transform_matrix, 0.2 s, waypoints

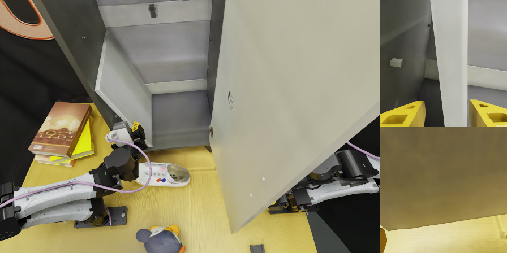R 5 -179 285, 4 88 -47, 100 -4 1, 93. L 239 220 293, 100 7 1, 6 -98 19, 33. Camera -194 27 927, 55 -2 -84, -6 -100 -2
right matrix: 0.014 0.999 0.043 0.005 0.472 -0.044 0.880 -0.179 0.881 0.008 -0.472 0.285; gripper: 0.093
left matrix: -0.018 0.064 0.998 0.239 0.189 -0.980 0.067 0.220 0.982 0.190 0.005 0.293; gripper: 0.033

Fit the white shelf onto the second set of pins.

right matrix: 0.014 0.999 0.040 0.006 0.472 -0.042 0.881 -0.179 0.881 0.007 -0.472 0.285; gripper: 0.094
left matrix: -0.033 0.047 0.998 0.258 0.232 -0.971 0.053 0.217 0.972 0.234 0.021 0.305
